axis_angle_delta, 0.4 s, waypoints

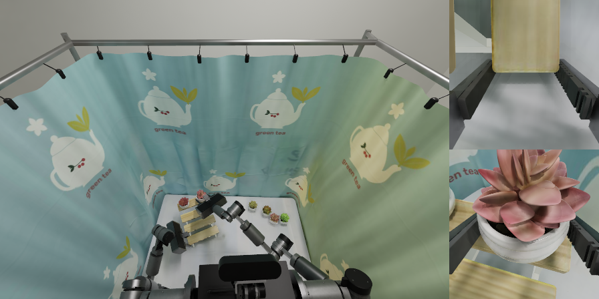R 529 183 211, 69 48 -54, 57 -82 1, 61. L 332 272 41, 12 -35 -93, -94 -35 1, 51. Camera -73 70 1250, 70 -3 -72, -5 -100 0

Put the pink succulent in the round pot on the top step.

right position: -0.1 0.1 -0.5; rotation: -0.42 0.77 0.47 0.2; gripper: 4.8
left gripper: 4.0
